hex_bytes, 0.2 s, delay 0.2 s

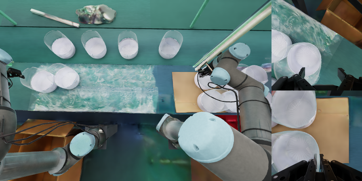R 459 768 285, 0 100 0, -100 0 0, 10. L -768 713 232, 0 100 1, -87 0 -50, 88. Camera 910, 0 97 23, 100 0 0

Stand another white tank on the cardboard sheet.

7FD7F1810800800800FFE800800800800800800000
